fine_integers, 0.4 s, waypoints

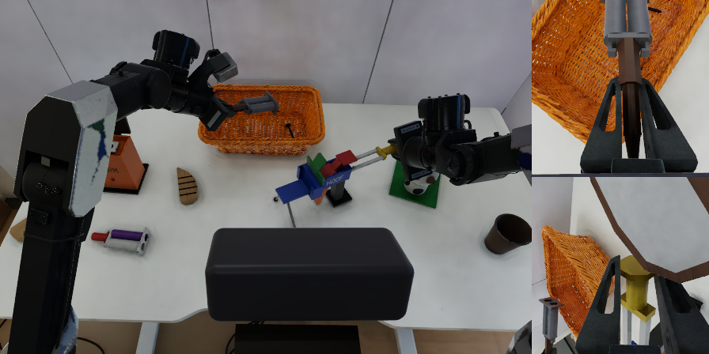R 468 -245 115, 70 16 -70, -63 -31 -71, 26. L 524 106 166, 49 -54 -68, -81 -56 -14, 16. Camera -39 20 694, 59 1 -80, 1 -100 0
46778,-24489,11533,-20406,13790,-7145,2579,52427,10562,16605,23262,-13090,11012,1603

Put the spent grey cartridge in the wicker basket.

46756,-24401,11600,-20447,13659,-7065,1528,56989,10398,10485,23447,-13165,11107,88
